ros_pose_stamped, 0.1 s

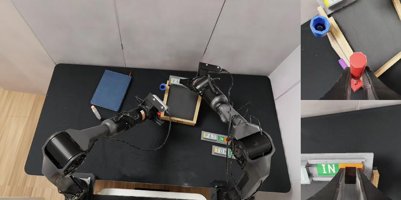R 459 -174 167, 50 -7 -87, -17 -99 -2, 13. L 352 -3 147, 56 -54 -63, -69 -72 0, 14. Camera -15 18 1012, 41 2 -91, 5 -100 1
right_pose: {position: {x: 0.4594, y: -0.1741, z: 0.1668}, orientation: {x: 0.962, y: -0.085, z: 0.259, w: 0.014}}
right_gripper: {position: 0.0131}
left_pose: {position: {x: 0.3525, y: -0.0025, z: 0.1470}, orientation: {x: 0.837, y: -0.336, z: 0.401, w: 0.160}}
left_gripper: {position: 0.0136}

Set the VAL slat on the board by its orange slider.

right_pose: {position: {x: 0.4520, y: -0.1764, z: 0.1622}, orientation: {x: 0.963, y: -0.082, z: 0.256, w: 0.006}}
right_gripper: {position: 0.0000}
left_pose: {position: {x: 0.3524, y: -0.0025, z: 0.1469}, orientation: {x: 0.838, y: -0.336, z: 0.400, w: 0.160}}
left_gripper: {position: 0.0000}
